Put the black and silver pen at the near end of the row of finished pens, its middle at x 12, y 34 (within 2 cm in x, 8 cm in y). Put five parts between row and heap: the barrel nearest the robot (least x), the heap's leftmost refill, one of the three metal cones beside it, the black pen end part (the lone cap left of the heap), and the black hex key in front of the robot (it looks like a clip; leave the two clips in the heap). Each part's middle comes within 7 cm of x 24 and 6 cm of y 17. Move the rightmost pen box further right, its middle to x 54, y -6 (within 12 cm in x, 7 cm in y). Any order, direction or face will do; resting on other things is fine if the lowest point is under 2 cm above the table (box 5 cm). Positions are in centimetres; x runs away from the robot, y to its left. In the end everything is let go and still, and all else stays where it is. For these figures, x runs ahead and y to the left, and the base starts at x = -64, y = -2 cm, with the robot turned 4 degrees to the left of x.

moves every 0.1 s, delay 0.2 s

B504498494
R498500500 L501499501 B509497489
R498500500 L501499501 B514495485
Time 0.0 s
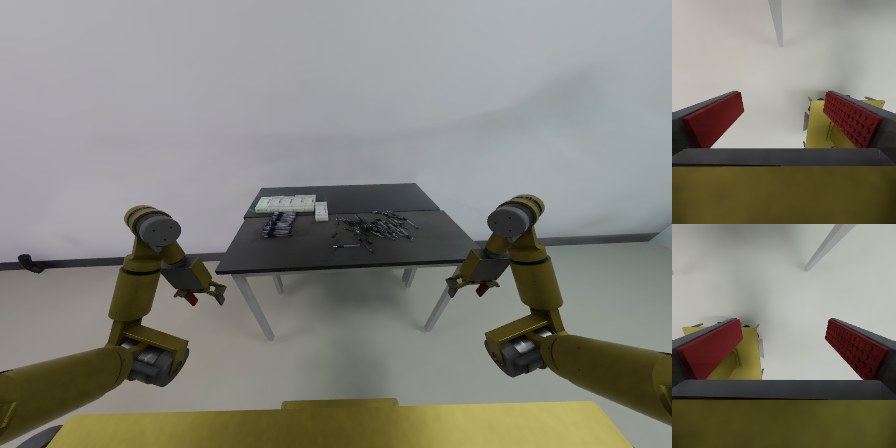C537 R604649342501600502600499501085e615620297 L388650340500600500600500501083e377620296 E500537

B517494483
B518493482
B518493481
B518493481
B518493480
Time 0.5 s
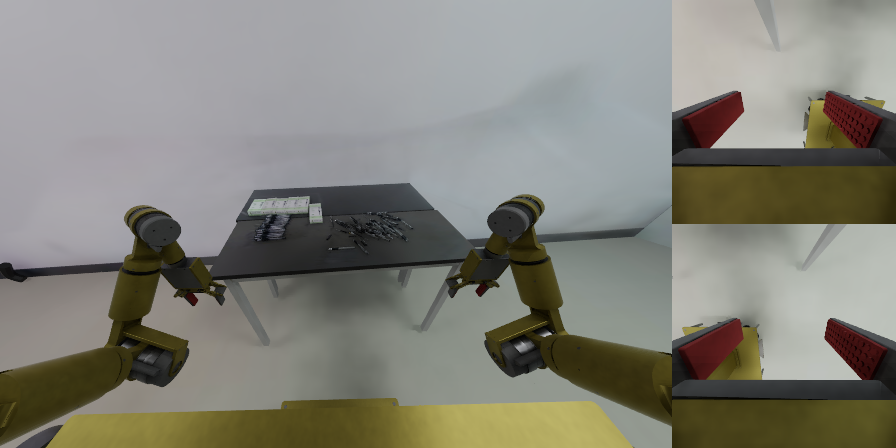C537 R608650346501600502600499502084e620621301 L393651341500600500600500502083e382621297 E500537

B518493480
B518493480
B518493480
B518493481
B518494481
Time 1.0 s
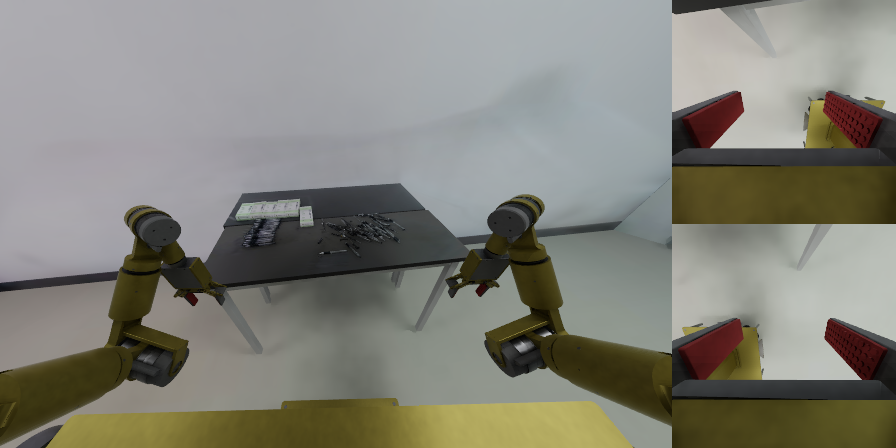C537 R606648340501600502600499502084e618619296 L390649337500600500600500501083e379620292 E500537

B518494481
B518494481
B518493481
B518493480
B518493480
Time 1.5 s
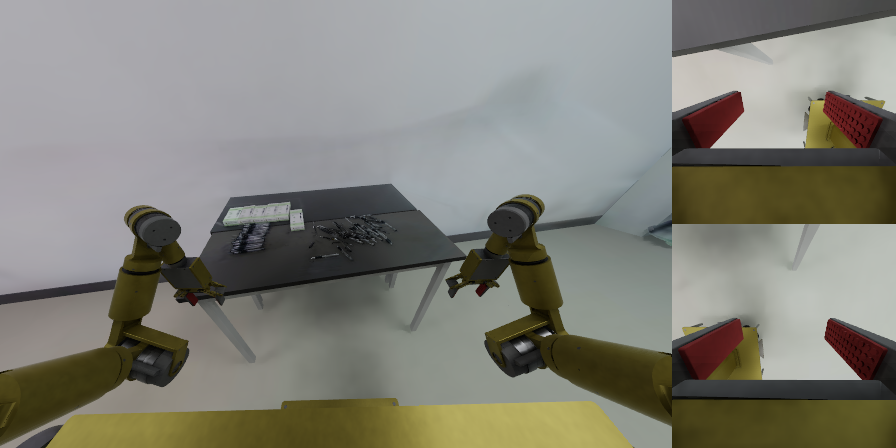C537 R602651344501600502600499501084e613622300 L387652343500600500600500500083e375622298 E500537

B518493480
B518493480
B518493481
B518494481
B518494481
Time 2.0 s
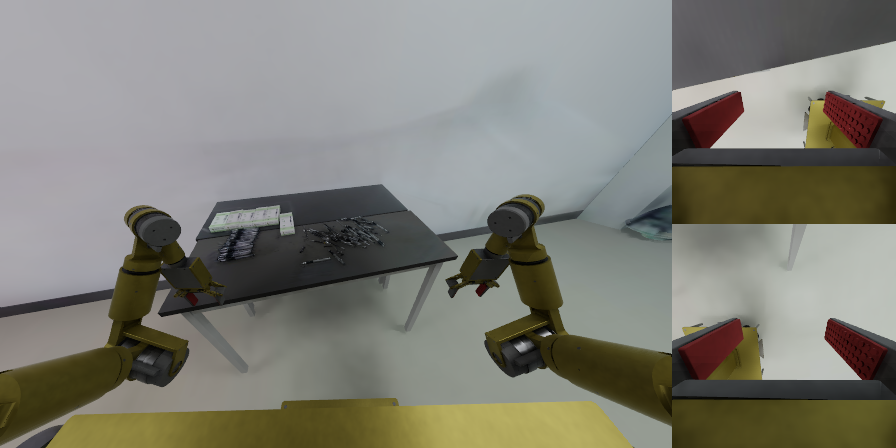C537 R606649341501600502600499502084e618620296 L391650338500600500600500501083e379620294 E500537

B518494481
B518493481
B518493481
B518493481
B518494480
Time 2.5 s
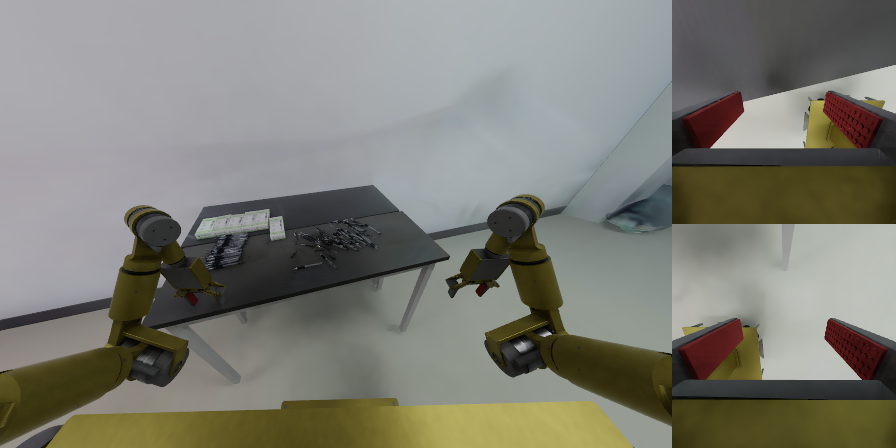C538 R606651339501600502600499500084e617622294 L391652339500600500600500499083e379622295 E500537

B518494480
B518494480
B518493481
B518493481
B518493481
